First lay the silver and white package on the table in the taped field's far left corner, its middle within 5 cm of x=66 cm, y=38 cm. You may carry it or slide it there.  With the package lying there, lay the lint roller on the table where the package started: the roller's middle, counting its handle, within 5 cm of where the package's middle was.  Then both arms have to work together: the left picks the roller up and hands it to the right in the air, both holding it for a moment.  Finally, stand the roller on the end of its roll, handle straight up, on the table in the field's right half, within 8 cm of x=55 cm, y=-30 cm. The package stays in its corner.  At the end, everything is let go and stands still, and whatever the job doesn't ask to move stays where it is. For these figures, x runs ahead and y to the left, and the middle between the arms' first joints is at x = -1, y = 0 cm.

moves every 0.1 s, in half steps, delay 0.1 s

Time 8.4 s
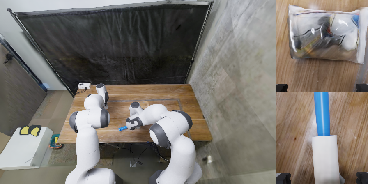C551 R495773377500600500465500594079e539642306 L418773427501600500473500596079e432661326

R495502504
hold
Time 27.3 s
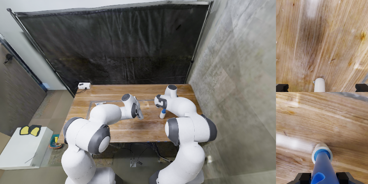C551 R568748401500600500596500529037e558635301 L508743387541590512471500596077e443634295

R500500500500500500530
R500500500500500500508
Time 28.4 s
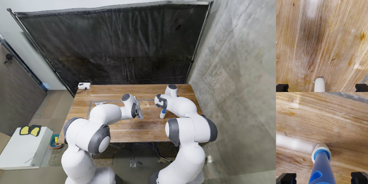C551 R568744401500600500596500529065e559633298 L508743387541590512471500596077e443634295

R500400496
R500412496
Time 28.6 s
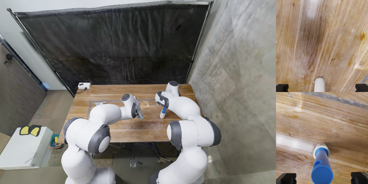C551 R568732401500600500596500529065e560631293 L508743387541590512471500596077e443634295

R501456498
R500482500
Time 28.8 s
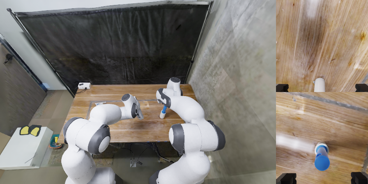C551 R568727401500600500596500529065e560630291 L508743387541590512471500596077e443634295

hold
hold
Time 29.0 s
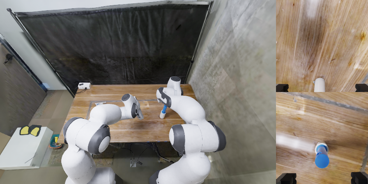C551 R568726401500600500596500529065e560630290 L508743387541590512471500596077e443634295

hold
hold
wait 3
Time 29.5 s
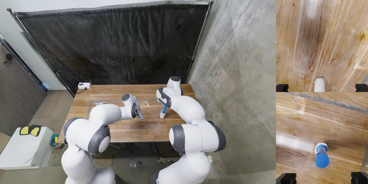C551 R568726401500600500596500529065e560630290 L508743387541590512471500596077e443634295

hold
hold
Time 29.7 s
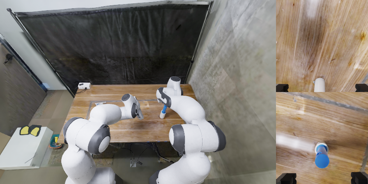C551 R568726401500600500596500529065e560630290 L508743387541590512471500596077e443634295

hold
hold
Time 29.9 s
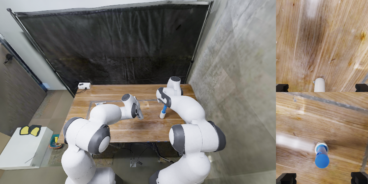C551 R568726401500600500596500529065e560630290 L508743387541590512471500596077e443634295

hold
hold
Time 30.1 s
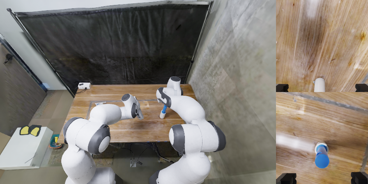C551 R568726401500600500596500529065e560630290 L508743387541590512471500596077e443634295

hold
hold
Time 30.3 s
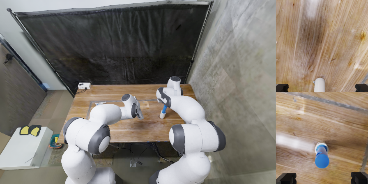C551 R568726401500600500596500529065e560630290 L508743387541590512471500596077e443634295

done
